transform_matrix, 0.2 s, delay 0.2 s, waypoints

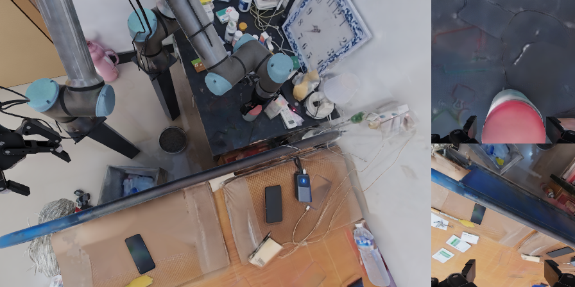R 371 -278 614, 49 -2 -87, 1 100 -1, 87. L 538 330 254, -2 1 -100, 26 97 0, 88. Camera 623 -97 1041, -12 24 -96, 73 68 8
right matrix: -0.869 0.012 0.494 0.371 0.004 1.000 -0.017 -0.278 -0.494 -0.013 -0.869 0.614; gripper: 0.087
left matrix: -0.967 0.255 -0.017 0.538 0.255 0.967 0.007 0.330 0.018 0.002 -1.000 0.254; gripper: 0.088

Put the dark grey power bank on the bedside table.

left matrix: -0.967 0.255 -0.010 0.597 0.255 0.967 0.008 0.297 0.011 0.005 -1.000 0.365
